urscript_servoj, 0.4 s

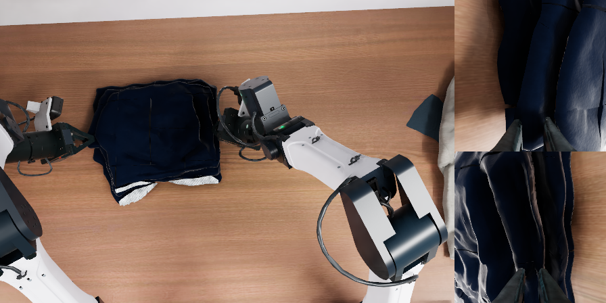R joints 28 113 69 -6 -20 45, 410 31 71, 37 59 -72, -3 -76 -64, 10. L joints 27 123 82 -44 45 19, 410 328 42, 37 -61 -70, -1 -76 65, 17. Camera 34 23 910, 36 -1 -93, -5 -100 -1
servoj([0.4802, 1.9788, 1.2120, -0.1018, -0.3538, 0.7787]) # right
rq_move(226) # right
servoj([0.4719, 2.1542, 1.4248, -0.7754, 0.7829, 0.3293]) # left
rq_move(208) # left

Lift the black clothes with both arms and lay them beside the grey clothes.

servoj([0.4938, 1.9983, 1.1920, -0.0897, -0.3591, 0.7685]) # right
rq_move(255) # right
servoj([0.4430, 2.1521, 1.3977, -0.7749, 0.7604, 0.3206]) # left
rq_move(255) # left
